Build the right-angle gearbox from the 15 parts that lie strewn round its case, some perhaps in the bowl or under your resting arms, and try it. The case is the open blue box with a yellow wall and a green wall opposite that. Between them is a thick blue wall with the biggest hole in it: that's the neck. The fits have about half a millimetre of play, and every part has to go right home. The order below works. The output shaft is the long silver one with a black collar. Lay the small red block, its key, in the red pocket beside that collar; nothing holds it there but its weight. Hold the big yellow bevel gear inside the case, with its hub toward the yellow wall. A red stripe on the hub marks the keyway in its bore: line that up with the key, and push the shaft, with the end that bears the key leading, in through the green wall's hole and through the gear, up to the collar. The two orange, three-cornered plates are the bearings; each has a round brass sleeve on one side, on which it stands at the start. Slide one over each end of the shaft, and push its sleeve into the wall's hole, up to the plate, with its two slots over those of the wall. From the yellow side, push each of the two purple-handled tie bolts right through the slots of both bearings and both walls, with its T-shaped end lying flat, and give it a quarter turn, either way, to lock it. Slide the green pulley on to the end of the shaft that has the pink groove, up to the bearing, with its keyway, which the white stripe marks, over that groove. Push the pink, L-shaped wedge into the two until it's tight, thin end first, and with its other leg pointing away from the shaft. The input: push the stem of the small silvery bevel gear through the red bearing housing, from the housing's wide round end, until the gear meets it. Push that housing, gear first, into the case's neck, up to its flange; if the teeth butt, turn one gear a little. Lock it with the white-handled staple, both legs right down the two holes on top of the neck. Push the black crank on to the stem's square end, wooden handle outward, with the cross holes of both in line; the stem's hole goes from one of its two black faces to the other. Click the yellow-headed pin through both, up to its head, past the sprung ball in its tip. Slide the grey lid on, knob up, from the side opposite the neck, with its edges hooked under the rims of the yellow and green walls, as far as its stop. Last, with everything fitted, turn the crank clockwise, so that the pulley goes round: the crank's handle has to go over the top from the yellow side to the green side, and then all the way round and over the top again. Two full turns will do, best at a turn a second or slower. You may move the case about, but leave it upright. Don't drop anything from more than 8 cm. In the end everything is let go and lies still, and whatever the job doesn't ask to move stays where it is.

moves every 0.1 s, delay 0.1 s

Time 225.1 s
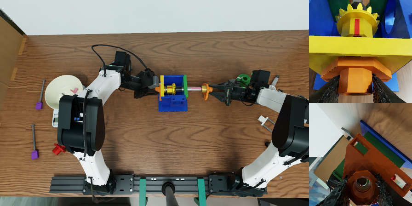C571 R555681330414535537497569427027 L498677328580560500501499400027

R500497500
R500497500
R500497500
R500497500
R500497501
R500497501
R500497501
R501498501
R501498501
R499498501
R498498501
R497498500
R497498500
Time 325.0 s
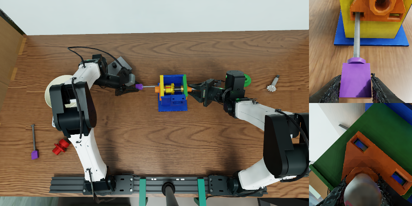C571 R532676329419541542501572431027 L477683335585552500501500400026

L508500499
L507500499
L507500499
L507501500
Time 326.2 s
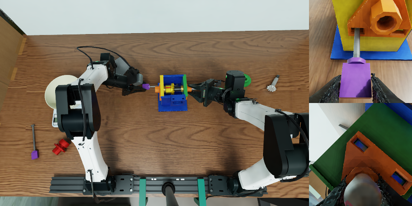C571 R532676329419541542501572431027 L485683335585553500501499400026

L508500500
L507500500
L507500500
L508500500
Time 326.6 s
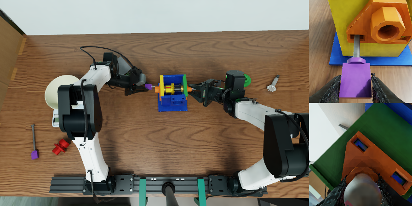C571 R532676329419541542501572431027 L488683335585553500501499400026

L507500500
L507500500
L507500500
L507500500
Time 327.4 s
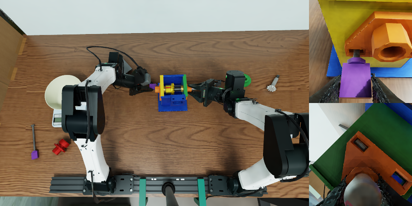C571 R532676329419541542501572431027 L493683335585553500501499400026

L508500500
L508499500
L508499500
L508499501
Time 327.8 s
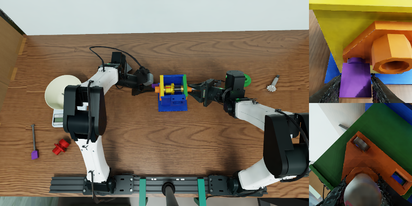C571 R532676329419541542501572431027 L495683335585553500501499400026

L509499501
L508499500
L508499500
L500500500500500500490
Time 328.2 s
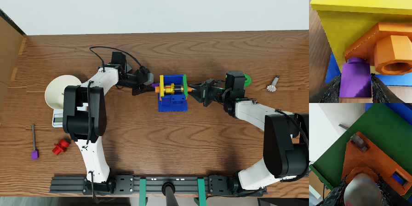C571 R532676329419541542501572431027 L495683335585553501503497400026

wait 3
L501500500506501501507
L502499501511502501500
L502499501520504502500
L502499501528505502500
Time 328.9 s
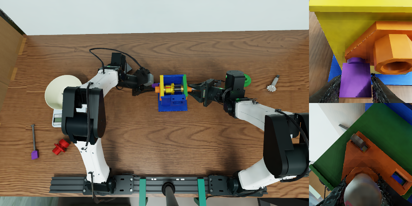C571 R532676329419541542501572431027 L495683336585553506502509400026

L502499500533506502500
L502500499533507502500
L502500499533507502500
L502500499534507503500
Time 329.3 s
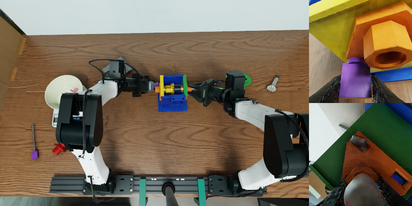C571 R532676329419541542501572431027 L495683337585548522498546411026

L502500499535507503500
L502500499535507504500
L502500499536507504500
L503500499536508505500
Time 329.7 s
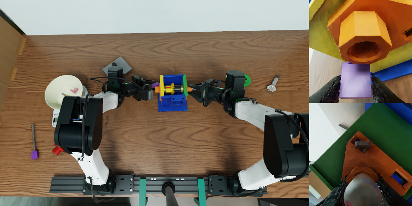C571 R532676329419541542501572431027 L495683337586539534494573432026

L503501500537508505500
L504501501539508505500
L504501501540508506500
L504501501540507507507
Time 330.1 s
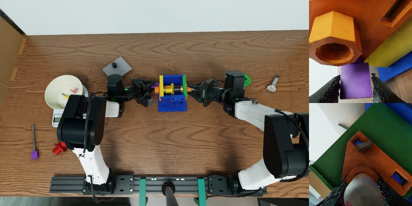C571 R531676329419541542501572430027 L495683337586527544489592463027

L504501501534506507500
L504501501529505506500
L504501501520504505500
L504501501513504504500
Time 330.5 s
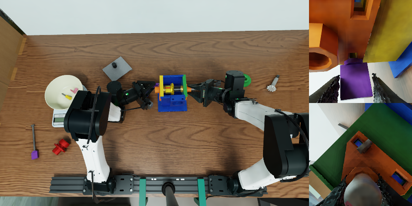C571 R531676329419541542501572430027 L495682337586516548485599494028

L504501501509503504500
L504501501509503503500
L504501501508503503500
L504501501508503503500
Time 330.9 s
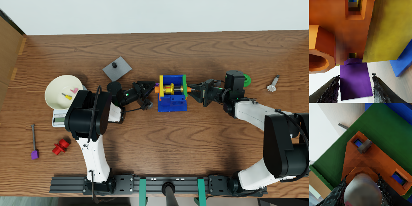C571 R531676329419541542501572430027 L495682337586516548484599495028

L504501501508503503500
L504501501507503503500
L503501501506502502514
L503500501505502502510
L501502501501500501516
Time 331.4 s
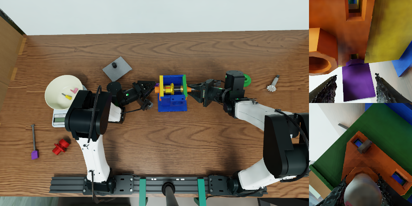C571 R531676329419541542501572431027 L495682336587515546483599499036

L498504504498497500510
L497504504497497500506
L497504504497497500500
L496504504498497500500
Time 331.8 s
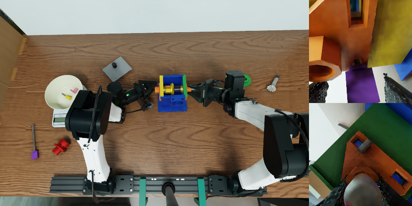C571 R531676329419541542501572431027 L496681336588515545484599500049

L495504503498497500500
L486504498497497500500
L478502493497497500500
L468494486496494497500
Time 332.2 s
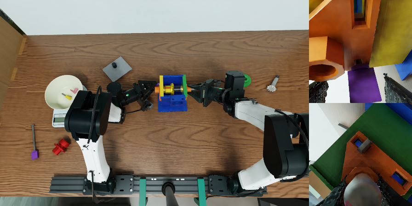C571 R531676329419541542501572431027 L495681335588515545484599500049

L459486484495491495500
L451479480489485489500
L446474478484480485500
L444479476475477480500
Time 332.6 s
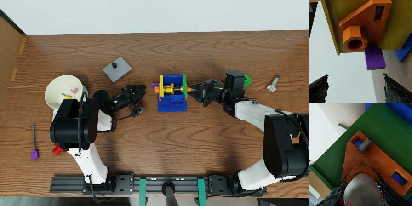C571 R531676329419541542501572431027 L483673327585510552490599496049

L443482476469475477500
L440485475469474475500
L438487474471473474500
L437491472479473475500
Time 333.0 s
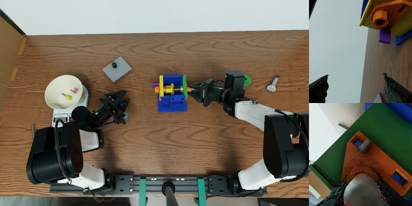C571 R531676329419541542501572431027 L462664315569510572519593469049

L437493470486473477500
L436498469487474477500
L437499468488474477500
L437500466486475476500
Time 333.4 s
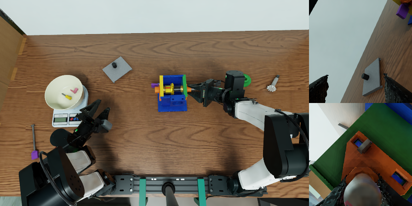C571 R531676329419541542501572431027 L440660304545505589546584471049

L438504465484476474500
L439502464486476478500
L437498466488477483500
L432495468490478492500
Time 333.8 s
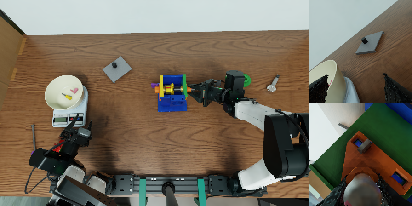C571 R531676329419541542501572431027 L422665291522516596585546473049

L429497468490479498500
L427505467488480500500
L428514465485479498500
L429522463482479494500
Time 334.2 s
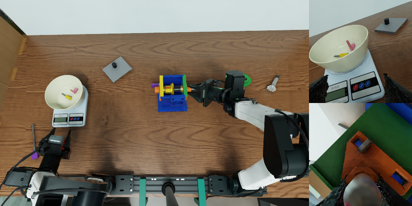C571 R531676329419541542501572431027 L404664281504524597594531489049

L431528461480478488500
L433534459480477484500
L434538458480476480500
L438544458481475478500
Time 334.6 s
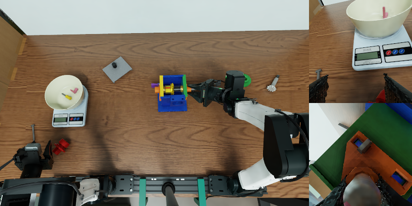C571 R531676329419541542501572431027 L383670271486539591598521506049

L440548458481475477500
L453544464484479481500
L464537470487483484500
L477526478490489489500
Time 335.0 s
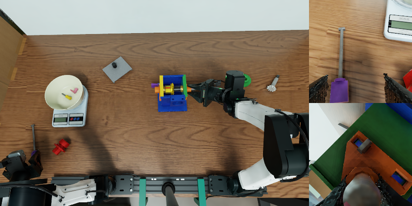C571 R531676329419541542501572431027 L367682261478556580597502525049

L483518484493492493500
L488513487495495496500
L490512488496496497500
L490511489496496498500
